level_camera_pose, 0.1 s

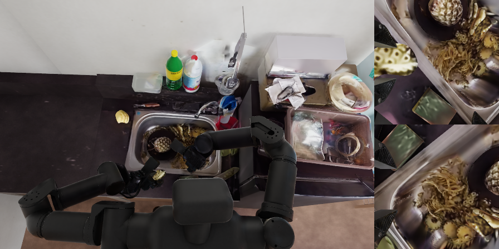R 65 1218 266, 12 99 12, 62 -16 77, 64. L -136 1250 202, 35 91 23, 70 -9 -71, 48. Camera 1329, 1 93 37, 100 -1 0
R516805317512599512562484577064 L466812300535591523570491429048

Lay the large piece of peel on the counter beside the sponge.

R516805317512599512562484577063 L465816298531592523570494428038
